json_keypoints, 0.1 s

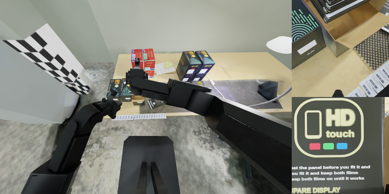R 580 87 216, 56 11 -82, 4 -99 -11, 82. L 417 177 191, 58 -41 -71, -58 -82 0, 0. Base. Camera 217 26 627, 50 1 -87, 1 -100 0
{"right": {"points": [512.8, 74.1, 315.1, 577.9, 137.5, 221.7, 581.6, 36.6, 211.0]}, "left": {"points": [347.6, 226.3, 275.2, 410.9, 168.7, 190.5, 422.5, 185.0, 190.5]}, "base": [0.0, 0.0, 0.000]}

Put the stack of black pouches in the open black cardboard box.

{"right": {"points": [510.2, 71.1, 307.1, 574.2, 128.2, 212.5, 576.9, 41.2, 202.4]}, "left": {"points": [347.4, 226.2, 275.1, 411.0, 168.8, 190.5, 422.5, 185.1, 190.5]}}
